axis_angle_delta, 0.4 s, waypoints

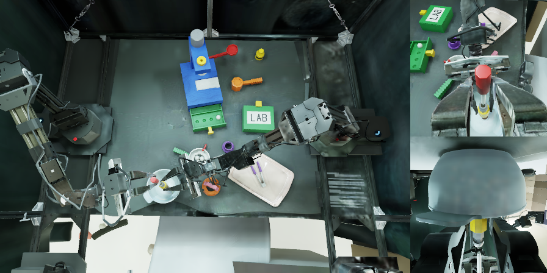R -215 149 77, -33 93 -14, -94 -33 2, 24. L -219 162 227, 25 -86 -45, -96 -26 -3, 15. Camera -300 20 983, 27 -1 -96, 1 -100 1

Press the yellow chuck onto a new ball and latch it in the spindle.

right position: 0.3 0.0 0.2; rotation: -0.85 -0.48 0.23 0.1; gripper: 1.4
left position: 3.7 0.2 0.5; rotation: 0.94 -0.10 -0.32 10.0; gripper: 0.0
